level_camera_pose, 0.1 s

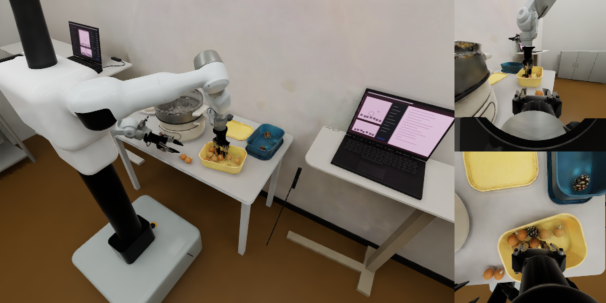R -30 880 923, 1 100 0, 80 -1 -60, 35. L -256 833 932, 93 31 -20, -21 1 -98, 57. Camera 913, 0 68 74, 100 0 0
R493720481501600500580499440035 L436708483593531480479501402057

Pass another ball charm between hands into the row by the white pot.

R493714481500600500580500440024 L435704482594530483483500402058
